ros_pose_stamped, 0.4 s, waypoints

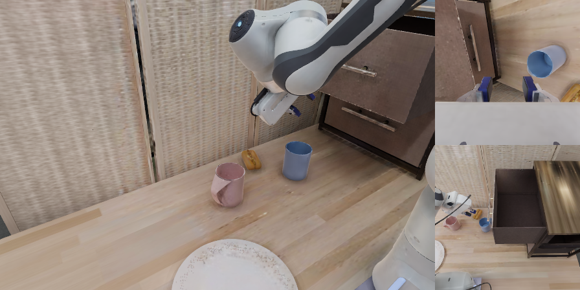R 389 -47 268, 0 -72 -70, 9 69 -71, 43. Camera -80 513 567, 72 -46 -52, -53 -85 0
pose: {position: {x: 0.3890, y: -0.0465, z: 0.2683}, orientation: {x: 0.041, y: 0.920, z: -0.389, w: 0.016}}
gripper: {position: 0.0430}

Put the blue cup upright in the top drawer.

pose: {position: {x: 0.4119, y: -0.0375, z: 0.1906}, orientation: {x: 0.043, y: 0.987, z: -0.157, w: -0.001}}
gripper: {position: 0.0437}
